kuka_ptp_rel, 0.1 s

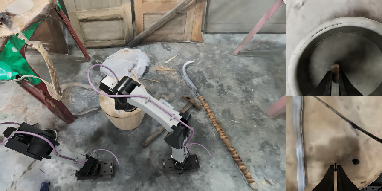R joints 52 103 115 -91 14 49, 246 24 275, 30 0 -95, 3 -100 1, 3. L joints 66 110 64 -33 10 41, 175 557 21, 24 11 -96, 41 -91 0, 9. Camera -127 -43 968, 52 -1 -85, -6 -100 -2

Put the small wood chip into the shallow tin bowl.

R: PTP_REL {A1 -0.01, A2 0.15, A3 0.22, A4 -0.20, A5 -0.01, A6 0.00}
R: GRIP(0.0)
L: PTP_REL {A1 0.03, A2 -0.04, A3 -0.09, A4 0.04, A5 0.00, A6 0.02}
L: GRIP(0.0)
